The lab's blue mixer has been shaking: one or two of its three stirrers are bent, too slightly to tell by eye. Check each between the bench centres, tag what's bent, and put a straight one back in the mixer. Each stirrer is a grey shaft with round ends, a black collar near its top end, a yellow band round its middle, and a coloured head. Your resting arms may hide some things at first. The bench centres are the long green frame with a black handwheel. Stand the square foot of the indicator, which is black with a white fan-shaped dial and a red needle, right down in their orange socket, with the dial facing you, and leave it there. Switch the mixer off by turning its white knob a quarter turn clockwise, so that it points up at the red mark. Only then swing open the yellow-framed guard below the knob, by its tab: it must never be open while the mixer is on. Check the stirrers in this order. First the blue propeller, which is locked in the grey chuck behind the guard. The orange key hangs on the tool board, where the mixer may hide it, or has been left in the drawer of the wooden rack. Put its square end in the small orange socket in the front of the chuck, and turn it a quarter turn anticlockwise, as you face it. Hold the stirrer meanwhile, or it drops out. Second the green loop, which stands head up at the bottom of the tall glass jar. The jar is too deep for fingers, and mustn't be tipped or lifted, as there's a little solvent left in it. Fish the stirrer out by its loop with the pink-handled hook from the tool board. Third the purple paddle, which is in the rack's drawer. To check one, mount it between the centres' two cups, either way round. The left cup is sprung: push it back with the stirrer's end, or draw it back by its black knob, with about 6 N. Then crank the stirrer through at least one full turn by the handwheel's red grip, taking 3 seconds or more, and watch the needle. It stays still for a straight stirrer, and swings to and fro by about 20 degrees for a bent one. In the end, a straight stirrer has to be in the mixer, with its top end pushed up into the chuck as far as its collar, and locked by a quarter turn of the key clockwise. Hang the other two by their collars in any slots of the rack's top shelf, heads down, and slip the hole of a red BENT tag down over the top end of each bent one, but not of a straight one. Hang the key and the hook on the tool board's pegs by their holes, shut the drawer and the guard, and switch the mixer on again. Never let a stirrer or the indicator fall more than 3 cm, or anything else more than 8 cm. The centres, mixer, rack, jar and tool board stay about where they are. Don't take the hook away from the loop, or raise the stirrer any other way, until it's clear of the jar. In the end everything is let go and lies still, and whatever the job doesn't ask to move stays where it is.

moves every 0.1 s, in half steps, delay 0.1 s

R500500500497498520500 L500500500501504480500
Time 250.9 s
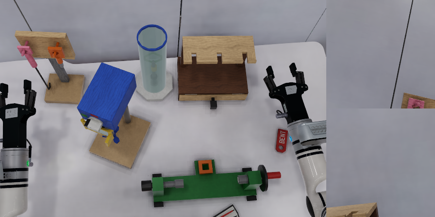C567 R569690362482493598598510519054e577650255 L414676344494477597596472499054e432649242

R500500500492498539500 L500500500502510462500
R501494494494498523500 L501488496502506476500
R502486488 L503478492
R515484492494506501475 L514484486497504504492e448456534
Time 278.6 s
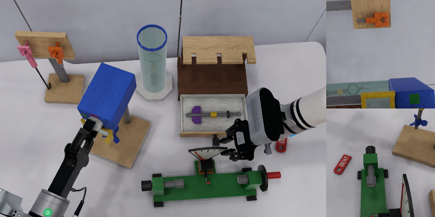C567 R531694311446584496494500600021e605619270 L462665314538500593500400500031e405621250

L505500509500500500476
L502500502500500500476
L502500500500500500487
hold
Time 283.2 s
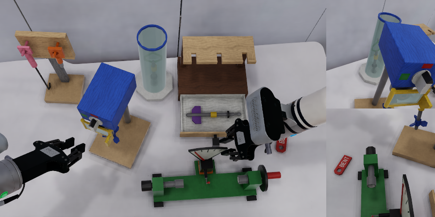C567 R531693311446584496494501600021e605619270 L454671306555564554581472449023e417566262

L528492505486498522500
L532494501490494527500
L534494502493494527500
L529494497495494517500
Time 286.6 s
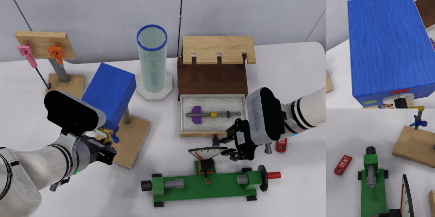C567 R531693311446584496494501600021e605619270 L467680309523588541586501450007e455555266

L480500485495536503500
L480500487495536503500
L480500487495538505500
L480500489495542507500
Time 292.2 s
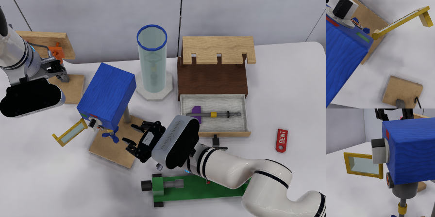C567 R478687317427552545551499586029e585648255 L435669344496595530404505473045e452567273

R492504497e501498504 L497480542519526505500
Re510490514 L495484528513516504500
R503498505 L491490521510512504500
L498490522510514504500
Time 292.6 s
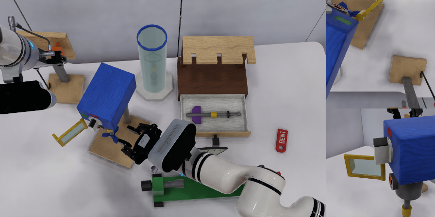C567 R476688317427550546553500585029e584649253 L436666351499591541400503491045e449564272

L493492519510510502500
L493494515508510501500
L492494513506508503500
L493494515506508503500
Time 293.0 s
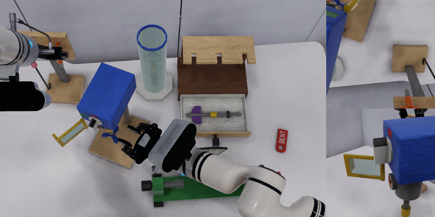C567 R476688317427550546553500585029e584649254 L436665354501589546400501500045e446564272

L495492515506510503500
Re506492511 L494492513506508501500
Re506492511 L492494509
R501498504 L491498503
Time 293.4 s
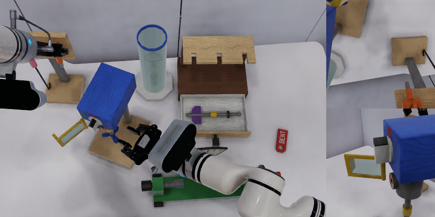C567 R476688316427550546553501585029e584649254 L436664357503587549400500507045e444564272

L496500501
L496498501
L496498501
L496498501
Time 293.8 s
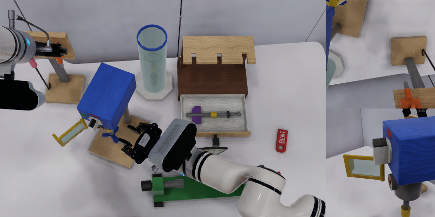C567 R476688317427550546553500585029e584648255 L436664357504587549400500506045e443564272

hold
hold
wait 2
R491506505 L501506504
R482512511 L501514508
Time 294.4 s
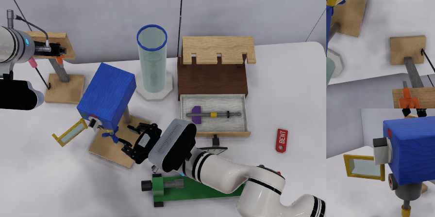C567 R476688317427550546553500585029e584648255 L435664357503587550400500506045e443565272

R462520520 L504532515
R449526528 L503546521
R447524524 L505552521
R455518517e463488530 L503552517
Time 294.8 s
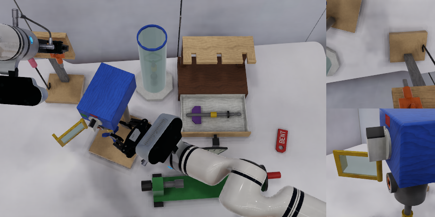C567 R470694322427551546554500584029e577648259 L435669362503586551400500506045e443571275

R472506508502498502477e482488523 L504538511
R489496504504498501477 L506526503
R500498502500500500488 L504512501498500500479
R500500500500500500492 L504506499500500500479
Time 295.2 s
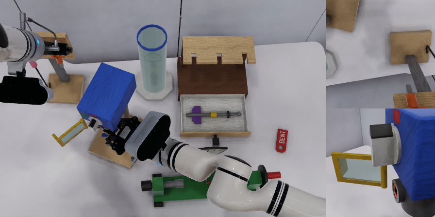C567 R465695324426549546553500585016e573647262 L435675365503587550400500507041e443578277

R500500500500500500492 L502504498500500500487
R500500500500500500492 L498504498500500502493
L499504496498500500493
L499504496498500500493
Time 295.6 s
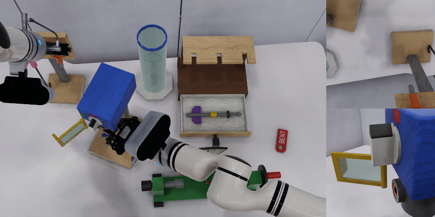C567 R465695324426550546553500585016e573647262 L436675365503586550400500507032e443578277

L498504498
hold
L499500496
L499498496
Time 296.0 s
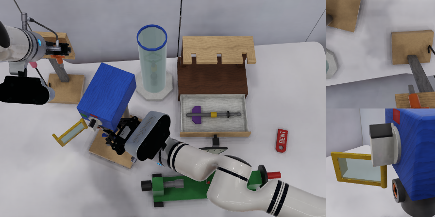C567 R465695324426550546553500585016e573647262 L436675365504586550400500507032e443578277

L499498496
L499496496
L498494489
L499494484
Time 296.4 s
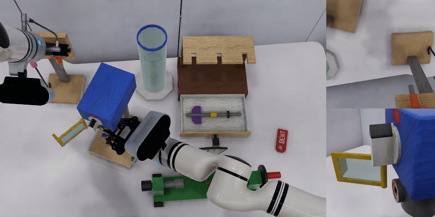C567 R465695324426550546553500585016e573646262 L436675364504587550400500506032e443577277

Re504492511 L497494479
Re504490511 L497494479
L497494483
L496494485
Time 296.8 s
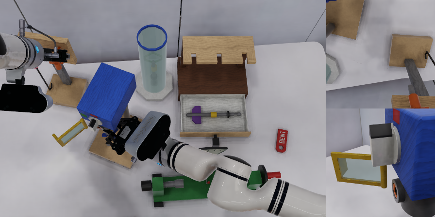C567 R465695324426550546553500585016e574646263 L436674360504587549400500507032e443573275

L498494488
L498492489
L498492489
L497492493
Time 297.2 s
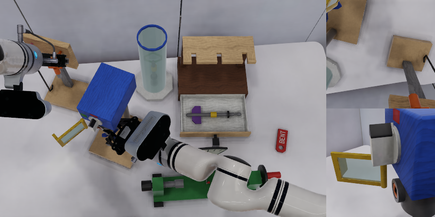C567 R465695324426550546553500585016e574646263 L436674357504587549400500507032e442570274

L498494498
L500496502
L502496502
L502496502
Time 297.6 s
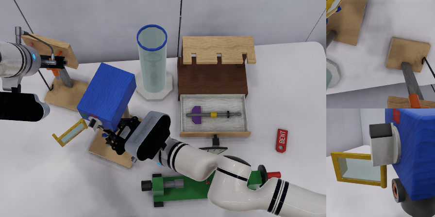C567 R465695324426550546553500585016e574645264 L435674356503587549400500506032e442568274

L502496502
L502496502
L502498502
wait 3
L501496496501494496490
L500496490501488492490
L499494480501480484490
L501492470500472478490
L500490465500470476490
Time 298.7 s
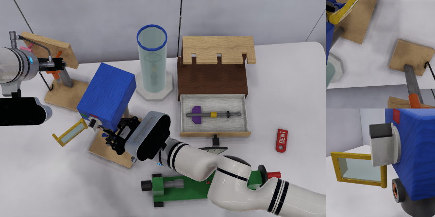C567 R465695324426550546553500585016e574645264 L435673352505587550400508496032e440566272

L502490466500470476490
L498490465500468476490
L500490465500468476490
L497490467500468476490
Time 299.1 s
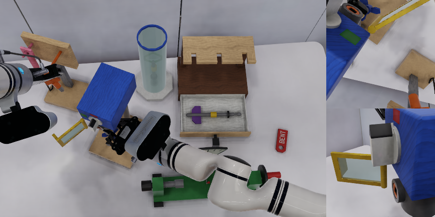C567 R465695324426550546553500585016e574645264 L435671345509585551407525474032e434561268

L497492467500470476490
L496494463500468476490
L492494460498468475490
L492494462496468473490
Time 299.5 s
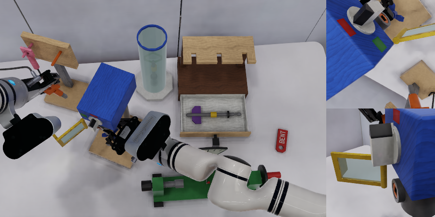C567 R465695324426550546553500585016e574645264 L436669338512583554420540456032e426557262

L492494464498468473490
L494496463496468475490
L488498460496468475490
L494494463496470475490
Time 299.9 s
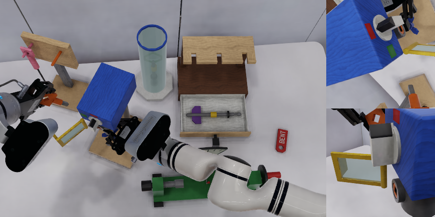C567 R465695324426550546553500585016e574645264 L437667332516582556440553440032e418556255

L486498459494468475490
L492496464496470475490
L492498460494470473490
L485500457492468474490
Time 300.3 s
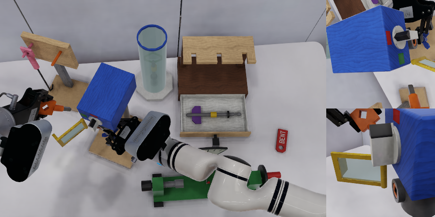C567 R465695324426550546553500585016e574645264 L437665325520580557464560429032e409557247

L488498460494468475490
L492498460494470475490
L483506453492470474490
L487502457492470474490
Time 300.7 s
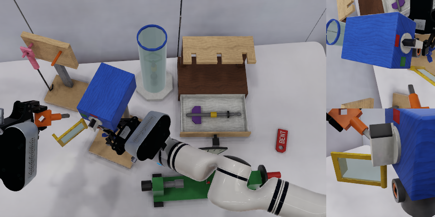C567 R465695324426550546553500585016e574645264 L437663318523577559492562422032e402559238

L483506453490470474490
L489502458490470472490
L491502454490472472490
L493502456490472474490
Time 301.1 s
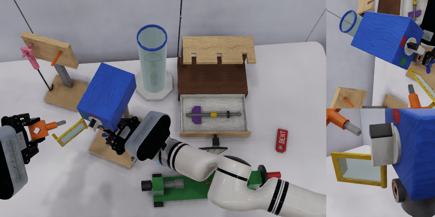C567 R465695324426550546553500585016e574645264 L436662311526575561519557421032e397560228

L491504454490472474490
L495508459490472472490
L497516459488470472490
L504524464489470470490
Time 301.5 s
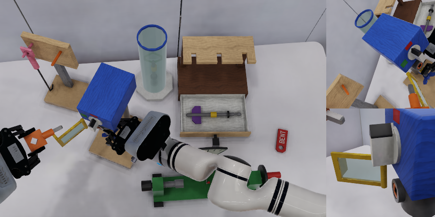C567 R465695324426550546553500585016e574645264 L437660305529572563544548424032e395563219

L510532465487470469490
L516536474489472470490
L527534484493474468490
L534540491493474466490
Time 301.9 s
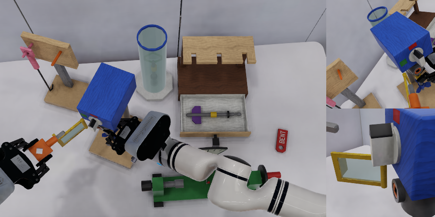C567 R465695324426550546553500585016e574645264 L439664301531569565566533433032e390575212

L541544499493474466490
L549544508495476467490
L551540510497478469490
L535526510498484477490
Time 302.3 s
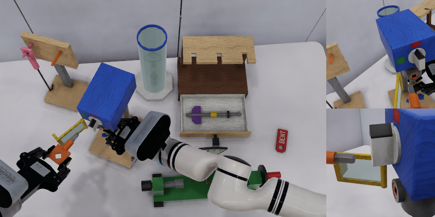C567 R465695324426550546553500585016e574645264 L447673301534565568582515445032e388598206

L529520507499488482490
L523522508499488484490
L523522506498488486490
L519516505498490488490
